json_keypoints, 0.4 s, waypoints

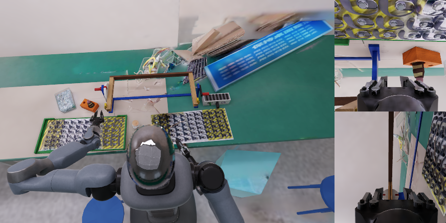R 252 -115 178, 88 47 -3, -3 0 -100, 43. L 532 406 102, 91 7 -40, -7 100 3, 28. Camera -116 -39 1245, 47 -3 -88, -6 -100 0
{"right": {"points": [146.7, -171.5, 181.5, 253.6, -114.8, 209.3, 251.4, -115.0, 146.3]}, "left": {"points": [422.1, 397.1, 150.0, 530.0, 429.9, 102.3, 533.3, 382.0, 101.0]}}

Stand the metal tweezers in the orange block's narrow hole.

{"right": {"points": [146.9, -171.7, 181.8, 253.7, -114.8, 209.7, 251.4, -115.0, 146.0]}, "left": {"points": [374.8, 291.1, 154.3, 485.0, 277.0, 103.3, 468.4, 233.4, 101.0]}}
